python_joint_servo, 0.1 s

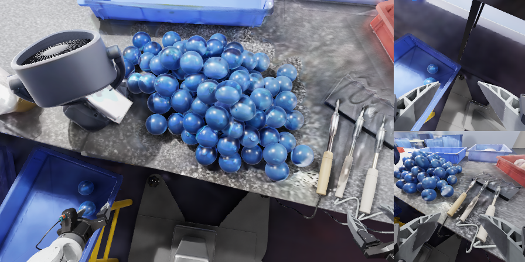R joints -131 -76 150 -122 10 29 72, 251 -400 119, 74 34 -58, 39 -92 -4, 79. L joints 155 -88 -112 -123 -31 28 -2, 131 341 -85, 55 9 -83, 37 -92 14, 78. Camera 198 8 771, 28 6 -96, 17 -99 -1
right.servo_j([-2.282, -1.323, 2.616, -2.122, 0.174, 0.504, 1.259])
right.gripper.move(0.079)
left.servo_j([2.705, -1.532, -1.960, -2.149, -0.541, 0.488, -0.041])
left.gripper.move(0.078)

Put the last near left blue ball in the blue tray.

left.servo_j([2.772, -1.455, -1.956, -2.264, -0.504, 0.501, -0.097])
left.gripper.move(0.079)
